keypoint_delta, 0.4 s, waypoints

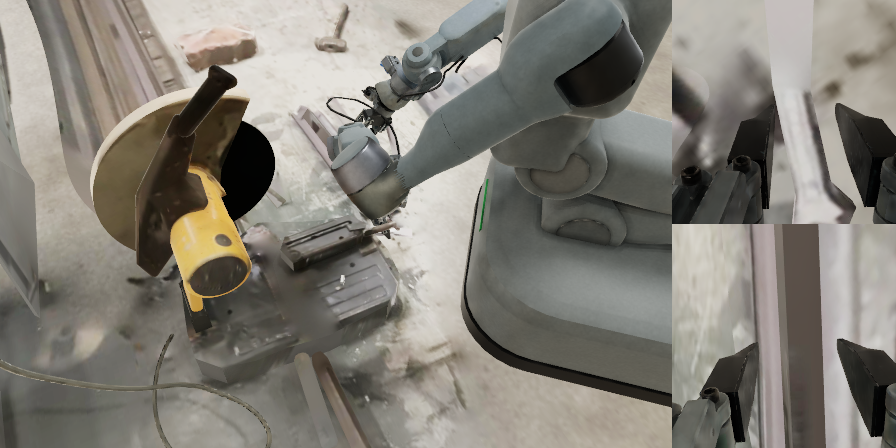R 57 999 1153, -51 86 1, 78 45 42, 44. L 137 1084 898, 32 94 -6, -15 -1 -99, 32. Camera 1096, 0 76 65, 100 0 0

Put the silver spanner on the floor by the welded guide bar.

R500500500496498498503502502 L496490493504500525494501461
